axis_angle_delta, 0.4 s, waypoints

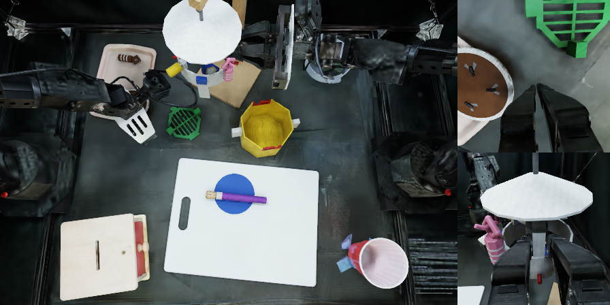R 195 -11 269, 10 99 -3, 100 -10 -1, 13. L 126 207 35, 11 -13 -99, -79 -61 0, 0. Camera -117 2 721, 24 -2 -97, -1 -100 1

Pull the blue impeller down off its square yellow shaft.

right position: 0.0 0.0 0.0; rotation: -0.02 -0.40 0.91 0.2; gripper: 0.0
left position: 2.0 1.0 -0.5; rotation: -0.46 -0.87 0.17 0.1
